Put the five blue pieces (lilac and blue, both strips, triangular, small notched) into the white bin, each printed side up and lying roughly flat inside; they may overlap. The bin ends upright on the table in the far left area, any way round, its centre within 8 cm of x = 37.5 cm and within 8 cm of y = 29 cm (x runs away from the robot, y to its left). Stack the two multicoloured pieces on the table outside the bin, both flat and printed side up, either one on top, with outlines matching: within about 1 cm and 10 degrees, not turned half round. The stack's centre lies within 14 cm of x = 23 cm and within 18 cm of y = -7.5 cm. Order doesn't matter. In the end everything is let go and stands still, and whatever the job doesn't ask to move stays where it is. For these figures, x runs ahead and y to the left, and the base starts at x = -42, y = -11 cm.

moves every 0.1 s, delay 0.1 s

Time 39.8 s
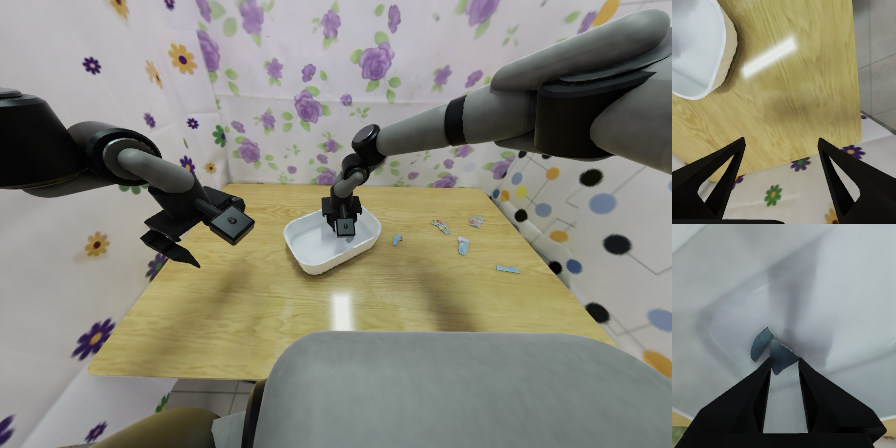C546 R506604343501600499401501490033e563509297 L446572301500600500459500409089e426503215

R499497502
R499497502
R499497502
R499497502
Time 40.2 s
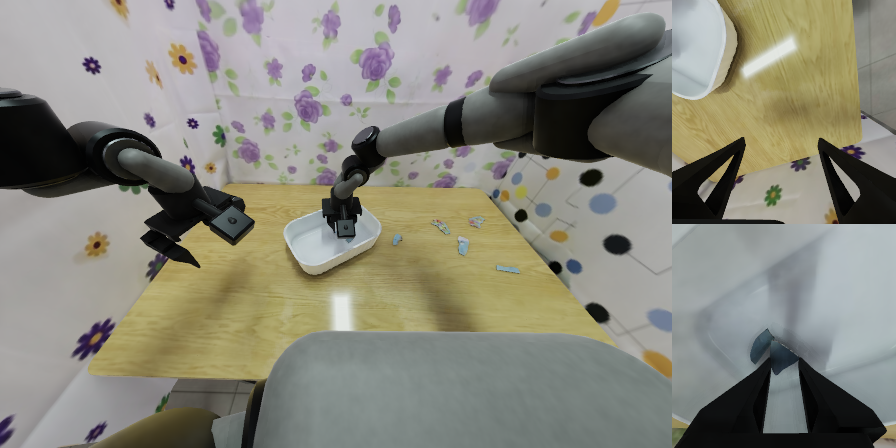C546 R506604343501600500401501490033e563510297 L446572301500600500459500409089e426503215

R500498501
R500498501
R500498501
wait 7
R500482500500501500523
R500466500500501500523
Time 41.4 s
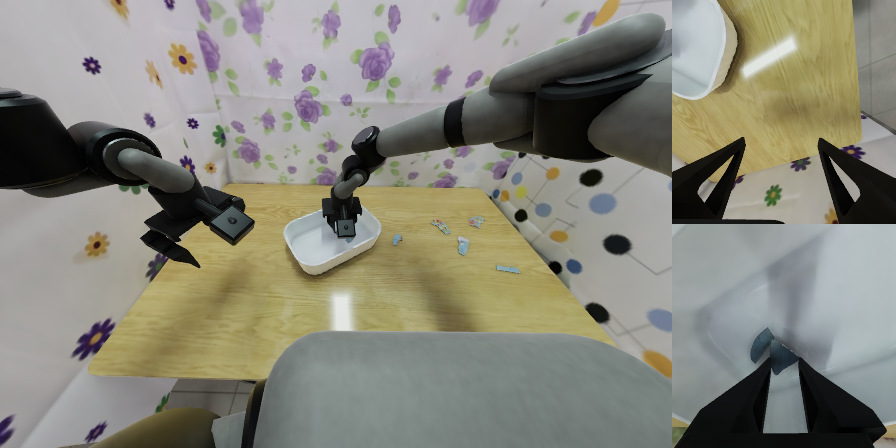C546 R506604343501600500401501490034e563508296 L446572301500600500459500409089e426503215

R509444501501502500521
R517434498500503500500
R544453496501507499500e541476476
R565476494501511499500e554486474
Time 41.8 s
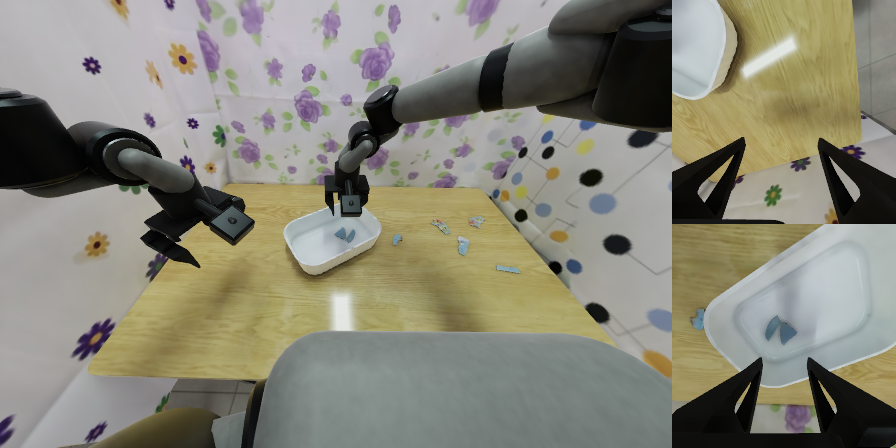C546 R510583343499600500400499493055e568500290 L446572301500600500459500409089e426503215

R580497490499514499500
R580500493500516499500
R575499493501516500500
R572501491500516500500e544503466
